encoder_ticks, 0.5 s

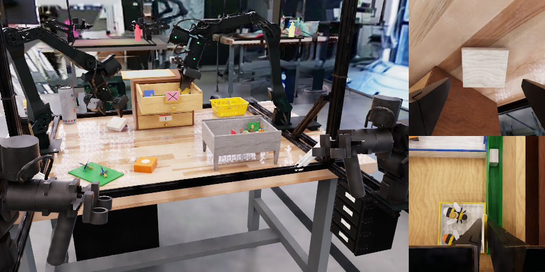R joints -14 100 89 -58 -5 -13, 87 -66 176, 0 37 -93, 100 -1 0, 3. L joints 27 79 43 -29 -9 161, 161 201 75, 32 -29 -90, 67 74 0, 80. Camera -1255 228 503, 90 -26 -36, -27 -96 0
1893,3185,3059,1389,1988,1900,3,2353,2948,2533,1718,1941,3883,80

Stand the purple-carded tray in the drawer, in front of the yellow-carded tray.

1893,3184,3057,1391,1988,1900,16,2371,3030,2516,1818,1950,3900,79
